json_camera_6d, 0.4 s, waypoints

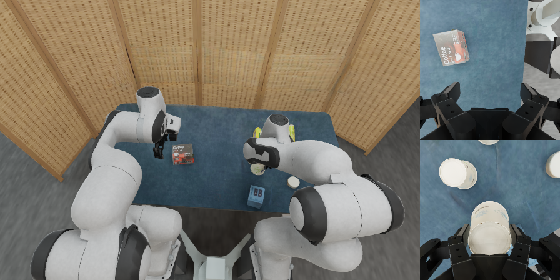R 241 111 1126, -4 57 82, 74 57 -36, 57. L -200 37 1001, -2 58 82, -9 81 -58, 85. Camera 1152, 1 -56 -83
{"right": {"position": [0.241, 0.111, 1.126], "rotation": [0.672, -0.593, 0.444, 0.740, 0.567, -0.363], "gripper": 0.057}, "left": {"position": [-0.200, 0.037, 1.001], "rotation": [0.996, 0.083, -0.035, -0.088, 0.812, -0.577], "gripper": 0.085}}

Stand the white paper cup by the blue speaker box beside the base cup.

{"right": {"position": [0.278, 0.144, 1.163], "rotation": [0.658, -0.619, 0.429, 0.753, 0.553, -0.358], "gripper": 0.057}, "left": {"position": [-0.200, 0.037, 1.001], "rotation": [0.996, 0.083, -0.035, -0.088, 0.812, -0.577], "gripper": 0.085}}
